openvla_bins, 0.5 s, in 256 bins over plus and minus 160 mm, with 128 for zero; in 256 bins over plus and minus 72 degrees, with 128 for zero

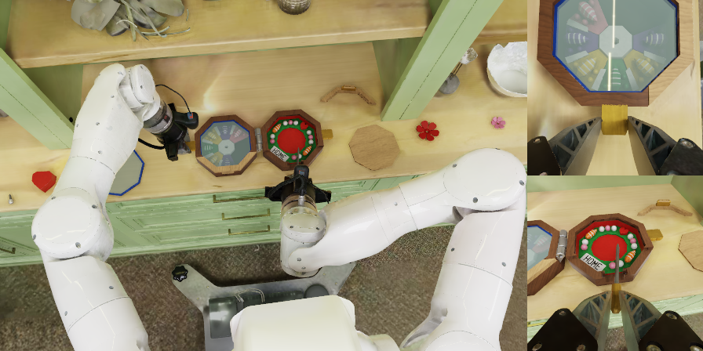R 81 10 1016, 5 -41 91, 100 7 -2, 10. L -201 -78 1092, 26 31 91, 10 93 -35, 26. Camera 1233, 0 -34 -94

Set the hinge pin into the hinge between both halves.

90 136 129 129 125 118 0 128 128 128 128 128 128 0
